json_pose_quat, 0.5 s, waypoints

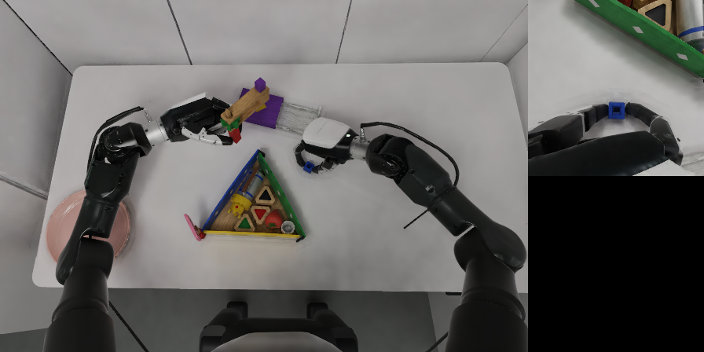R 448 -95 14, -28 19 -94, 53 85 1, 18, tips -11 133 169, -8 174 167, -14 119 104, -35 126 109, -55 129 107. L 456 67 191, -61 -79 -2, 79 -61 4, 14, tips 2 132 172, 0 169 169, 10 120 106, 31 124 110, 49 127 105. Camera 150 -7 849, 32 2 -95, -2 -100 -3
{"right": {"position": [0.448, -0.095, 0.014], "rotation": [0.165, -0.273, -0.946, -0.053], "gripper": 0.018, "thumb": [-0.011, 0.133, 0.169], "index": [-0.008, 0.174, 0.167], "middle": [-0.014, 0.119, 0.104], "ring": [-0.035, 0.126, 0.109], "little": [-0.055, 0.129, 0.107]}, "left": {"position": [0.456, 0.067, 0.191], "rotation": [0.321, 0.645, 0.304, -0.623], "gripper": 0.014, "thumb": [0.002, 0.132, 0.172], "index": [0.000, 0.169, 0.169], "middle": [0.010, 0.120, 0.106], "ring": [0.031, 0.124, 0.110], "little": [0.049, 0.127, 0.105]}}

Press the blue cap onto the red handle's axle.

{"right": {"position": [0.448, -0.095, 0.015], "rotation": [0.162, -0.269, -0.948, -0.050], "gripper": 0.000}, "left": {"position": [0.457, 0.065, 0.190], "rotation": [0.319, 0.645, 0.305, -0.623], "gripper": 0.000}}
